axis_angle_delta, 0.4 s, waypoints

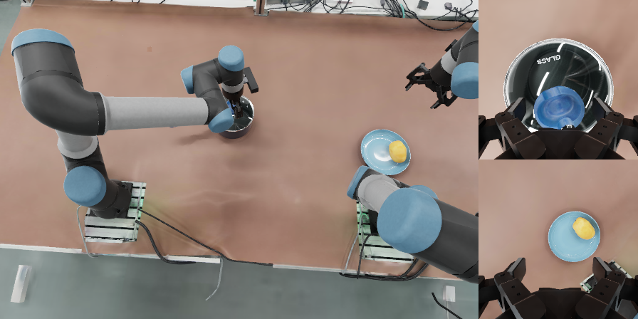R 324 -520 325, -2 0 -100, -66 -75 1, 85. L 365 80 132, 0 0 -100, -92 -39 0, 85. Camera -204 29 1124, 34 1 -94, 6 -100 0

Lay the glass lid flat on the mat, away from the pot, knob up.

right position: 0.0 0.0 0.0
left position: 0.0 0.0 -0.1; rotation: 0.84 0.15 -0.52 0.2; gripper: 4.5
